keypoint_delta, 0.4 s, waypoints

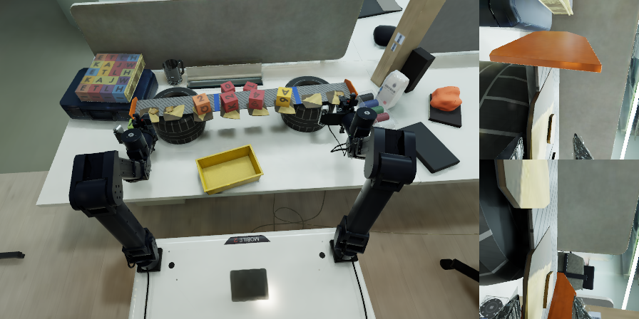R 349 702 704, -10 14 99, -1 -99 14, 33. L -346 704 637, -10 13 99, -2 -99 13, 33. Camera 858, -2 84 55, 100 3 0

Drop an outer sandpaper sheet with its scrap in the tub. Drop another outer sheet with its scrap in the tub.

R500500501499496500499506499 L499501500502507500502497500
